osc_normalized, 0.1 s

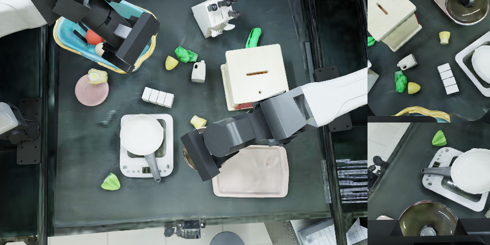R -110 -58 122, -24 56 -80, 93 37 -2, 22. L 136 92 173, -27 -48 -84, -76 63 -11, 65. Camera -114 4 721, 13 -1 -99, -11 -99 -1

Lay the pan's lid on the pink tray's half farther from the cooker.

[-0.077, -0.169, -0.044, 0.002, 0.002, -0.009, 1.00, -0.130, -0.091, -0.079, 0.061, -0.012, -0.015, -0.75]
